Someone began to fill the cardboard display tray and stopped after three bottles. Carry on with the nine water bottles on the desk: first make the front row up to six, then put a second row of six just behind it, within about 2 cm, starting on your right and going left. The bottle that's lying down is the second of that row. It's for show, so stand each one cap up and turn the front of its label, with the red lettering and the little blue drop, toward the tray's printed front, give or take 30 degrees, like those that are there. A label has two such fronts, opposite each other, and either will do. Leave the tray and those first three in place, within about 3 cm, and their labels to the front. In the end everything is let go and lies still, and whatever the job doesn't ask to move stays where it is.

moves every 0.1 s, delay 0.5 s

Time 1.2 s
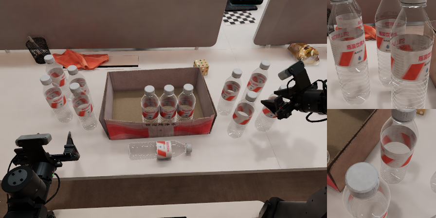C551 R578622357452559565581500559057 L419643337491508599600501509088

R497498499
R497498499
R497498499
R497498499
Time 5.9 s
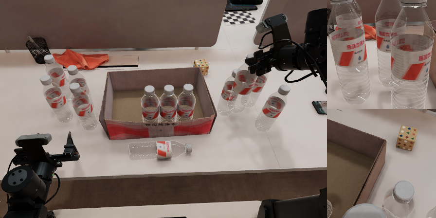C551 R559594374466559574590499543033 L419643337491508599600501509088

R469483534517525507490
R487492526516524505490
R499500521516523504490
R510510513513520504490
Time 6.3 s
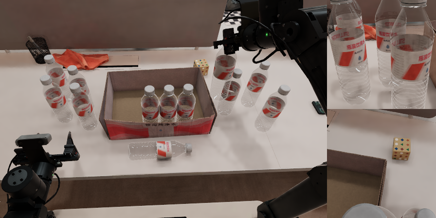C551 R543590381482559578597498524033 L419643337491508599600501509088

R514517508512518503490
R515514499509512504490
R514504493508508504490
R513491490510506505490
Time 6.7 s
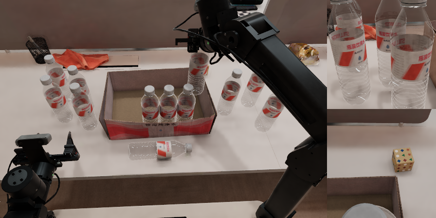C551 R529599390502553585600499499033 L419643337491508599600501509088

R511485490510506504490
R509482490510505504490
R510481491510505503490
R511480492510505502490
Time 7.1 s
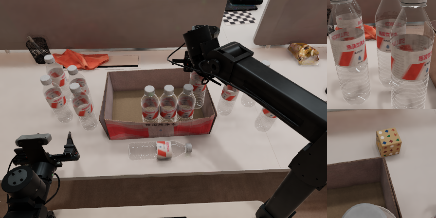C551 R532617388511556582599497489033 L419643337491508599600501509088

R511480492510506502490
R511480494511506502490
R511481495511506502490
R510485500511506502490
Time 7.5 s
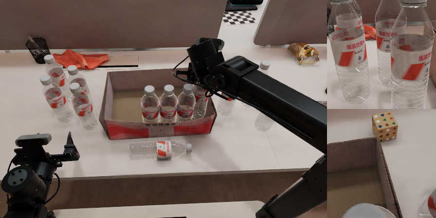C551 R534620382510557581599499488033 L419643337491508599600501509088

R508488503511506502490
R507490506510506501490
R506490508509506501490
R504492506507504501490
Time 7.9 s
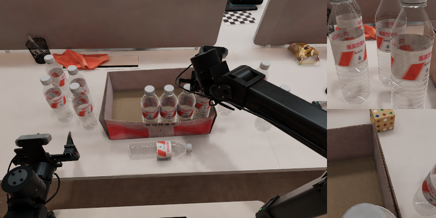C551 R536623375509558581599499489033 L419643337491508599600501509088

R503498503504502500490
R501503501501501499490
R500509500499500499490
R501505501
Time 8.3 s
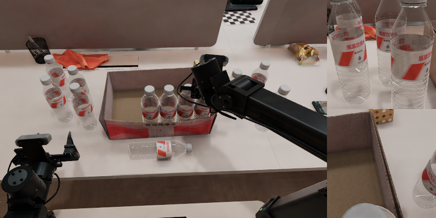C551 R536628374509558581599499489033 L419643337491508599600501509088

R502501502501501499490
R501501501
R502501501
R502502501
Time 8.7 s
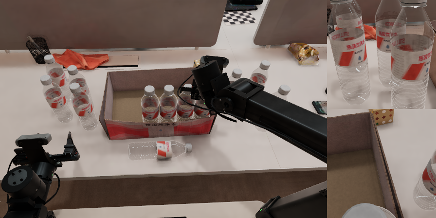C551 R536628374509557582599500489033 L419643337491508599600501509088

R502502501
R502501502
R502502502
R502502501
R501501501
R501501502
R502502501
R502502501
R502502502
R502502501
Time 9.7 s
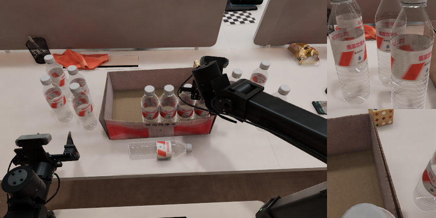C551 R536628374509556582599500489033 L419643337491508599600501509088

R502502501
R502502501
R502501501
R502502501
R501501501
R501501501
R502502501
R501502501
R501501501
R501501501
R501502501
R501501501
R502502501500501499518
R501502501500501499518
R501501501500501499515
R503498501
R503497501
R503497501
R503497502
R502486498
R502476494
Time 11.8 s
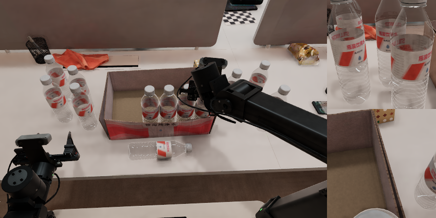C551 R536630374509558581599500489050 L419643337491508599600501509088

R512469491
R523469489502503499500
R544477488501503499500
R561486487501503499500
R570495487501502498505
R569500489501501498505
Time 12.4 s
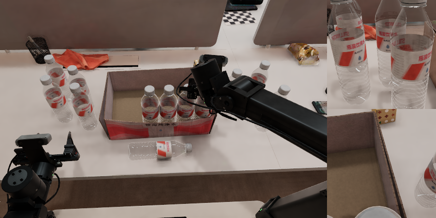C551 R536625372508558581600500490050 L419643337491508599600501509088

R567502491
R566502492502499498500
R558502493502498497500
R551501494502498497500
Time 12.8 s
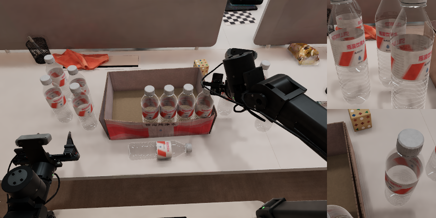C551 R554618367511558581599502486051 L419643337491508599600501509088

R540499496502498498500
R532499498502498498500
R521498500501499498500
R514498501
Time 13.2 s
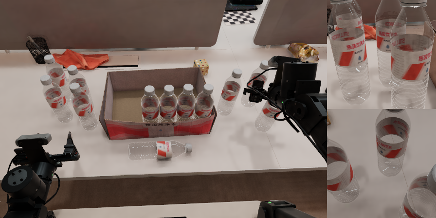C551 R582621363513558580598502483054 L419643337491508599600501509088

R504496501
R498494502
R498494502
R502495501
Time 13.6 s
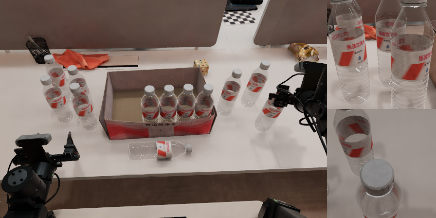C551 R597623361513558580599502483054 L419643337491508599600501509088

R504495501
R503495501
R503495501
R503495501
